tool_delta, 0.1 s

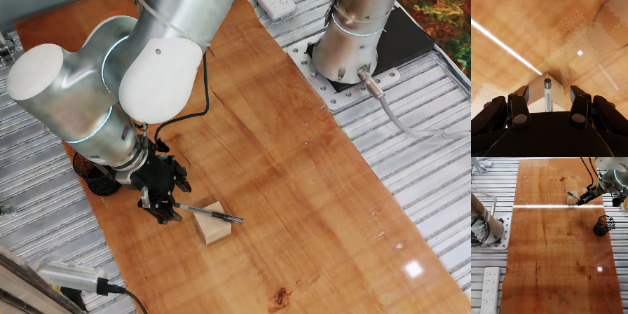R -93 919 361, 41 91 -11, 25 0 97, 56. Camera 995, 2 89 46, 100 -2 0

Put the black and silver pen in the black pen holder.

R499500503500500499481
